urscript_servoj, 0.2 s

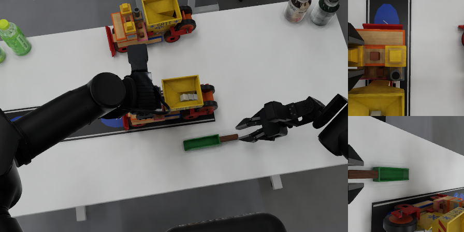R joints -24 -49 50 -75 -17 -10 59, 395 -192 58, 0 78 -63, 100 1 1, 26. L joints -82 28 -104 -83 151 27 62, 485 70 144, 18 -1 -98, -2 -100 0, 36. Camera 140 51 1113, 30 -5 -95, -16 -99 0
servoj([-0.4155, -0.8513, 0.8789, -1.3080, -0.3010, -0.1803, 1.0362]) # right
rq_move(193) # right
servoj([-1.4229, 0.4918, -1.8177, -1.4517, 2.6287, 0.4731, 1.0871]) # left
rq_move(168) # left

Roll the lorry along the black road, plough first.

rq_move(192) # right
servoj([-1.4214, 0.4940, -1.8179, -1.4511, 2.6258, 0.4744, 1.0850]) # left
rq_move(189) # left
